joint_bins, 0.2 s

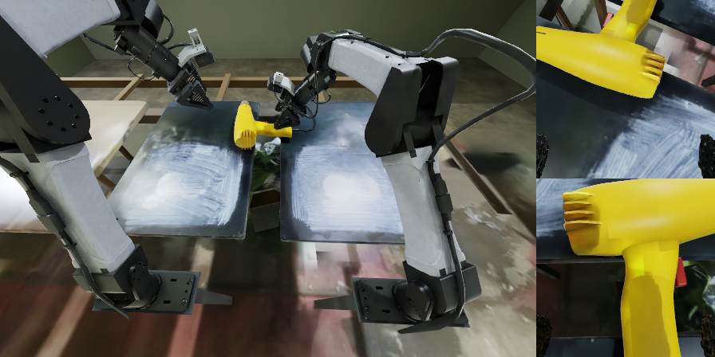R joints 18 145 140 -68 -38 -64, 485 -5 98, 2 66 -75, 100 -3 0, 94. L joints 0 118 118 -75 31 62, 445 200 188, 22 -51 -83, -92 -40 0, 93. Camera -19 4 453, 58 3 -81, 3 -100 -2

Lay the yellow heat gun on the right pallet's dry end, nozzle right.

128 127 126 129 128 128 255 128 128 129 128 128 129 255
